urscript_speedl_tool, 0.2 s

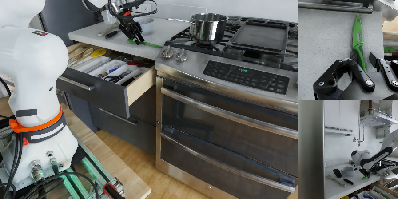R -52 346 1008, 53 81 -25, -43 0 -91, 43. Camera 363, -1 59 81, 100 1 0

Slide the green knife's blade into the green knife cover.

speedl(in_tool([0.043, -0.003, -0.063, 0.00, 0.00, 0.00]), a=5)
rq_move(136)
